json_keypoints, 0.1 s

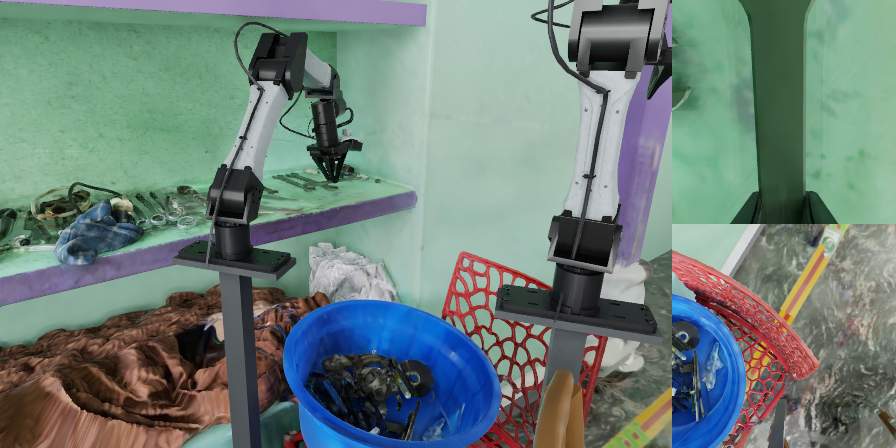R 274 -328 296, 45 1 -89, -2 -100 -2, 98. L 463 263 50, 7 -12 -99, -43 -90 8, 16. Camera -714 -176 343, 89 32 -32, 34 -94 0
{"right": {"points": [220.2, -328.8, 402.6, 275.7, -268.5, 296.9, 273.1, -386.6, 294.1]}, "left": {"points": [454.9, 277.3, 168.4, 455.2, 246.4, 51.1, 470.6, 278.8, 48.1]}}

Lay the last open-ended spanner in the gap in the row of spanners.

{"right": {"points": [220.2, -328.8, 402.6, 275.7, -268.4, 297.0, 273.1, -386.6, 294.2]}, "left": {"points": [461.2, 293.3, 193.6, 475.5, 269.6, 76.4, 481.0, 288.8, 74.9]}}
